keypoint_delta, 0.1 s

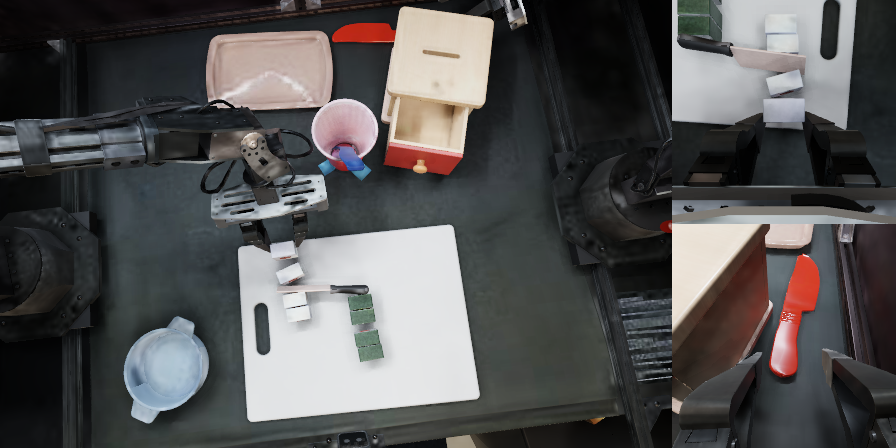R 185 660 500, -85 49 -19, -24 -4 97, 47. L -89 635 95, 8 91 -41, -99 1 -17, 35. Camera 714, -1 98 19, 100 1 0

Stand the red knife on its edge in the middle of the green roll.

R497511496502494490499500499 L500500500534499506465500494
